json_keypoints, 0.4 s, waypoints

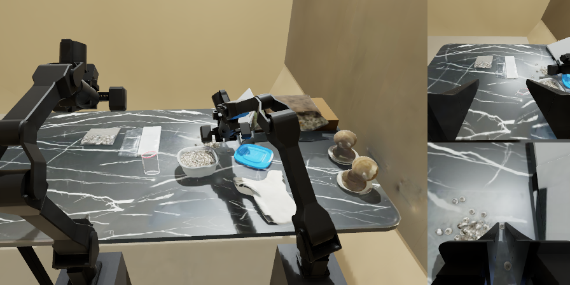R 544 -97 15, 54 6 -84, 11 -99 0, 8. L 350 276 278, 76 1 -66, 0 -100 -1, 86. Camera -415 -13 675, 82 -4 -57, -5 -100 0
{"right": {"points": [478.8, -104.5, 115.7, 542.2, -83.4, 15.0, 545.1, -111.0, 14.9]}, "left": {"points": [259.0, 275.1, 356.5, 349.7, 223.2, 277.3, 349.5, 329.1, 278.4]}}

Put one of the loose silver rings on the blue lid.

{"right": {"points": [468.5, -117.9, 138.8, 531.9, -98.7, 38.0, 534.5, -122.5, 37.9]}, "left": {"points": [259.0, 275.3, 356.6, 349.7, 223.4, 277.3, 349.5, 329.3, 278.5]}}
